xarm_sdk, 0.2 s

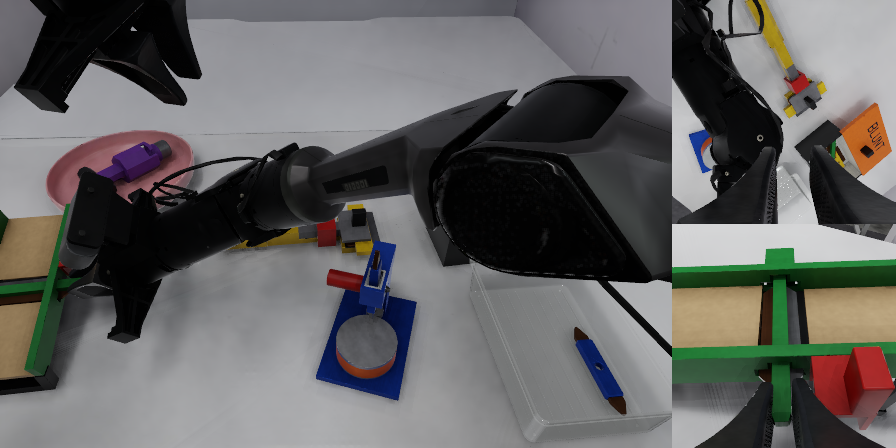R 323 232 59, 4 87 -50, 97 9 23, 10. L 331 90 278, 34 -27 -90, 83 -36 42, 19. Camera -2 -16 427, 74 -4 -67, -5 -100 0
right.set_servo_cartesian([323.0, 232.2, 58.6, 155.0, -56.9, 116.7])
right.set_gripper_position(83)
left.set_servo_cartesian([331.1, 90.0, 277.7, 154.9, 5.6, 64.0])
left.set_gripper_position(158)

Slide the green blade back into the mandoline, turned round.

right.set_servo_cartesian([323.2, 239.3, 59.6, 154.6, -56.6, 117.0])
right.set_gripper_position(0)
left.set_servo_cartesian([331.0, 90.0, 277.7, 154.9, 5.5, 63.9])
left.set_gripper_position(151)
